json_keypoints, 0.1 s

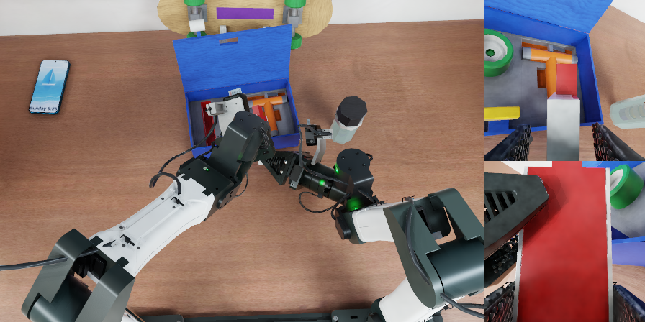R 338 -40 114, 54 82 -20, 36 -43 -83, 57. L 385 -11 150, 73 -31 -62, 1 -89 46, 43. Camera 23 20 891, 37 0 -93, -3 -100 -1
{"right": {"points": [273.9, -138.5, 137.6, 324.3, -23.3, 146.0, 351.9, -56.5, 82.1]}, "left": {"points": [298.0, 26.3, 223.5, 385.4, -38.5, 163.9, 384.6, 17.4, 135.1]}}

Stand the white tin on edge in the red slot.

{"right": {"points": [273.9, -138.6, 137.7, 331.5, -32.1, 129.2, 344.5, -47.8, 99.0]}, "left": {"points": [297.4, 26.0, 222.8, 383.9, -20.3, 153.0, 383.9, -2.4, 144.0]}}
